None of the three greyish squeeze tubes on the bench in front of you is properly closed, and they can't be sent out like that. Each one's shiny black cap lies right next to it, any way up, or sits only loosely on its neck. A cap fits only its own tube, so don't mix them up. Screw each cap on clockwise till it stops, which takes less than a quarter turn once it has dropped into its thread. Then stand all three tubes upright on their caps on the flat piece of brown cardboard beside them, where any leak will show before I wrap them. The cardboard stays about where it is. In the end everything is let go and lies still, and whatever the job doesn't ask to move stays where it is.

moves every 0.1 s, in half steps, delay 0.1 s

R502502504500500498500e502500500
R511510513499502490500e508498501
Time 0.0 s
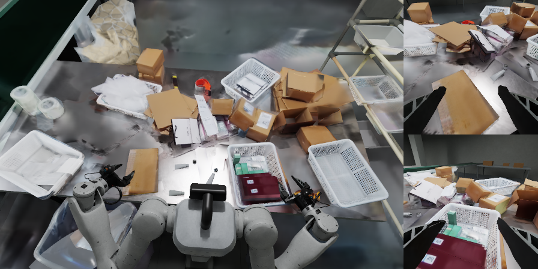C557 R608753354467529590594500534082e574763248 L411753367537558573589499455083e418755259

R524522528498504480500e518496503
R531530542498504470500e527494506
R538532553497504462500e535492507
R539528563500504454500e543488509
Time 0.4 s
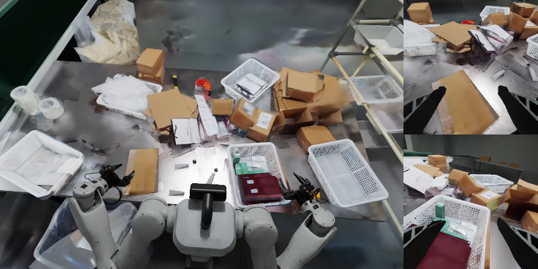C557 R616759363478536591593480531082e579762249 L411753367537558573589499455083e418755259

R536522573504500446500e547486512
R526514580508494441500e551482516
R511500587513488439500e556480518
R489490591517482438500e556476520
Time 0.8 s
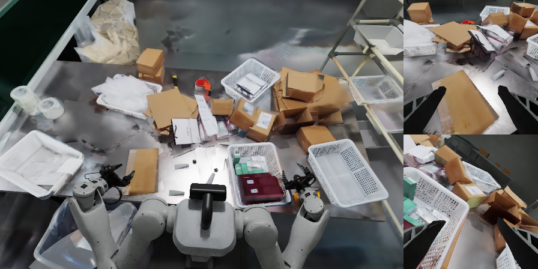C557 R623761379493536593574439530082e589758252 L411753367537558573589499455083e418755259

R459484589521474438500e556474522
R426482584525466440500e554472524
R395484570528458444500e554468524
R365492550528448452500e552466526
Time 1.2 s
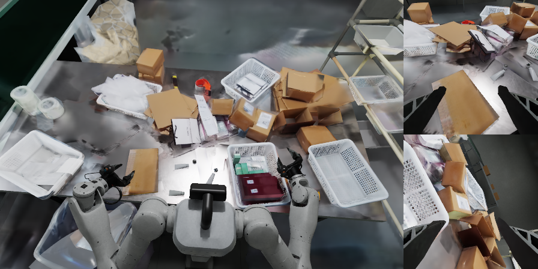C557 R612756395487524596537411527082e599753256 L411753367537558573589499455083e418755259

R343506524527440458500e548464528
R335520497521438466500e546464529
R335534469516436475500e542464529
R343544442511434481500e538464529
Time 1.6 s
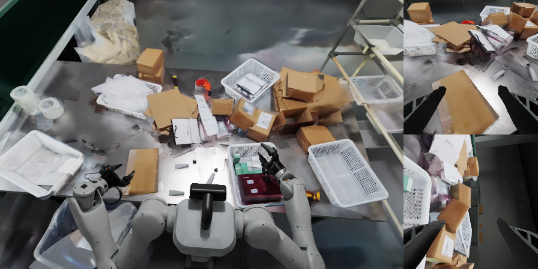C557 R579757398451514586498401515082e609746262 L411753367537558573589499455083e418755259

R362550420505436488500e534466527
R383550411499442492500e528468526
R407550407494448496500e524470524
R429542411494454498500e520474521
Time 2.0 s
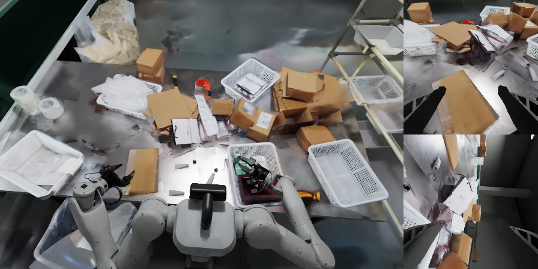C557 R549767379416517552484401506082e616739268 L411753367537558573589499455083e418755259

R450534424492464499500e515480517
R468522444492476501500e511484511
R483512467496486500500e506490506
R495506486e502496502
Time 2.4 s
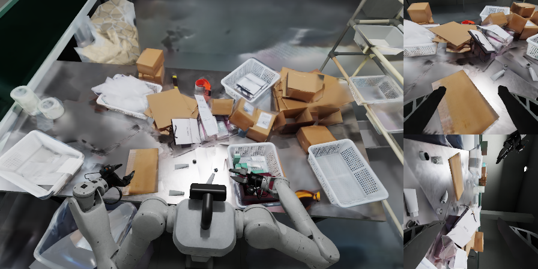C557 R541772367408519534483402507082e619735271 L411753367537558573589499455083e418755259

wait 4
L502502502e500502502
L504504506502502498500e500504504
L511508513504506498500e501510510
L515512519504508496500e501514518
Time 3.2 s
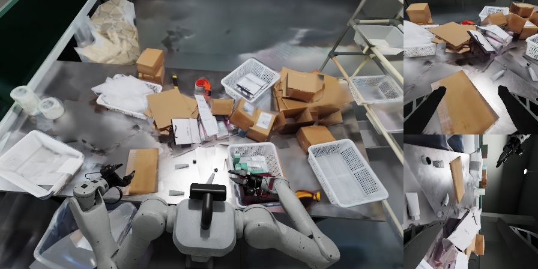C557 R541772367408519534483402507082e619735271 L412753368538557573589499454083e418755259

L524516526506510496500e502520524
L533518532508514495500e502522530
L539520537508516493500e503526534
L548522544508518493500e503528542
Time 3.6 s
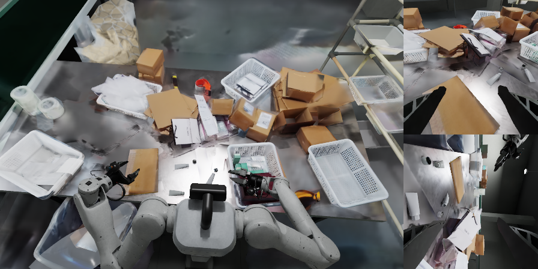C557 R541772367408519534483402507082e619735271 L417757373546553571584499446083e419759264

L558522550510520493500e504530546
L568522553512524493500e506530552
L576522554514528495500e506530558
L589518557514530497500e507528562
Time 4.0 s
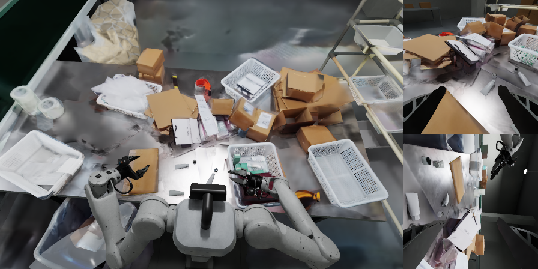C557 R541772366408519534483402507082e619735271 L430762383559546566575500433083e420765274

L601516556514532497500e509526567
L609512556516534499500e509524571
L616510553518538501500e510520575
L626508547520540504500e512516579
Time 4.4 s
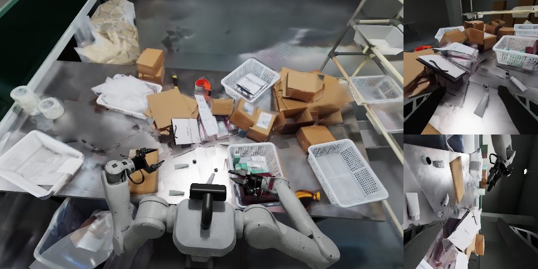C557 R541772367408519534483402507082e619735271 L451767394574539554556508418083e422770287

L631506540521540506500e512512581
L637504532521542508500e512506583
L638506524521544510500e513500587
L635506514523546514500e513494589
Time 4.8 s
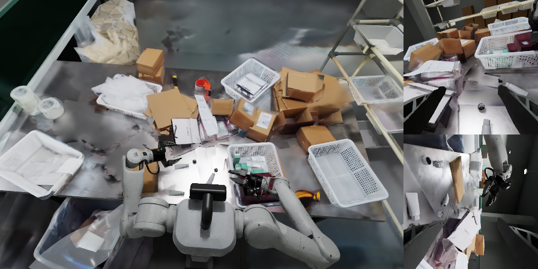C557 R541772367408519534483402507082e619735271 L482770401587538533524525406083e424771305

L631510506525548518500e513488587
L624514497526548520500e513482587
L614522489526548522500e512476583
L599528484528546526500e512472579
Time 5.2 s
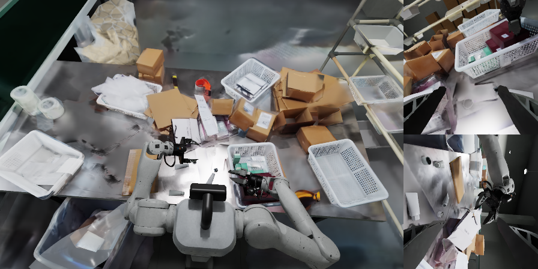C557 R541772367408519534483402507082e619735271 L508774400588547509486544411083e427768322

L585536481528546528500e512466577
L569542481528546530500e512462575
L551548486527544532500e511458571
L533552489527542534500e511454567
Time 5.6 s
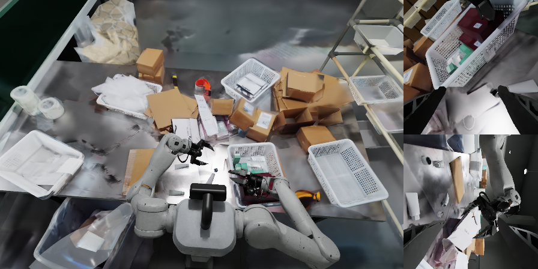C557 R541772367408519534483402507082e619735271 L522784395576564492449552432083e429762337

L515556493527540534500e509452562
L498556498527540536500e508452556
L481556510525536536500e508450552
L469552516523534536500e508450546
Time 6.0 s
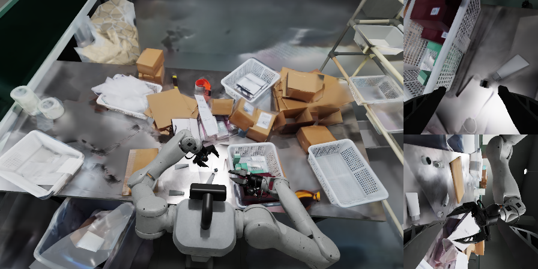C557 R541772367408519534483402507082e619735271 L523797394554583487420546461083e431752348

L458548521521532537500e507450542
L450542528521528535500e505452536
L442536533519526533500e502454532
L438528535516522531500e502456528
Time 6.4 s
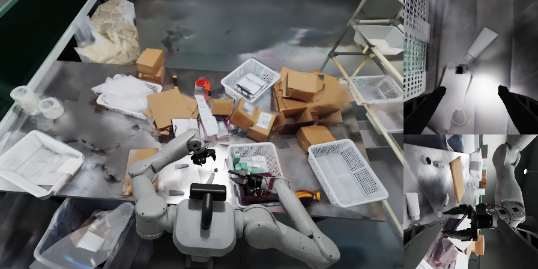C557 R541772367408519534483402507082e619735271 L515806397532594489406530483083e432744355

L437520539514518529500e502458524
L439514537512516527500e502462520
L442510534512514525500e501468516
L452506530510512519500e501474512
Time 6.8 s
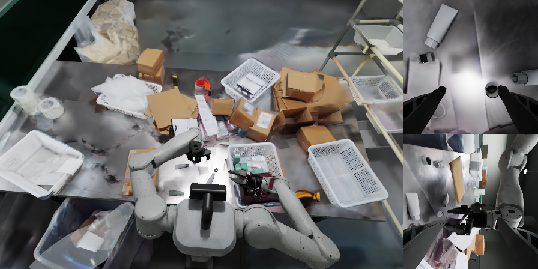C557 R541772367408519534483402507082e619735271 L502810404511599496401511499083e433736359

L460502525507508515500e501478510
L469500518505506512500e501484508
L481500511503504508500e500490504
L490500507e500496502
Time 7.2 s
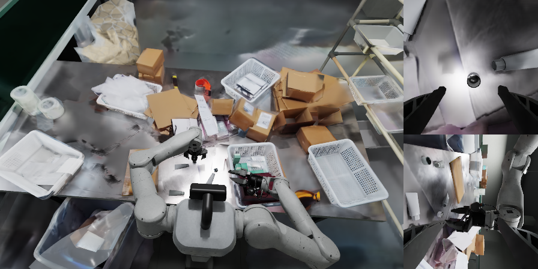C557 R541772367408519534483402507082e619735271 L495811408501600499400501505083e433733361

L498498504
hold
hold
hold
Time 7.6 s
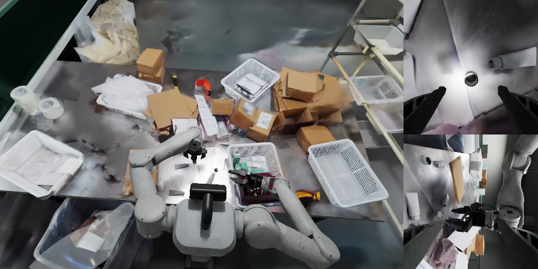C557 R541772367408519534483402507082e619735271 L494811408500600500400500505083e433733361

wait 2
L498522500e500510496
L496562496e505526492
L495576488e507532489
L497546486e504520494
L501514492
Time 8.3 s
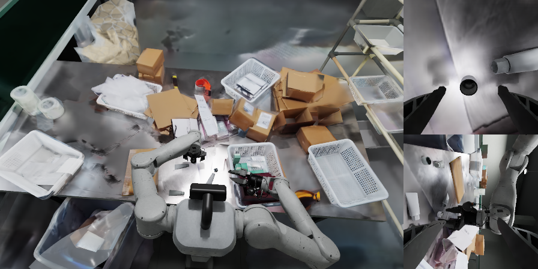C557 R541772367408519534483402507082e619735271 L493821408499600500400499505083e434736360

L504502498
hold
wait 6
L500504500500500498460
L500508500500500500460
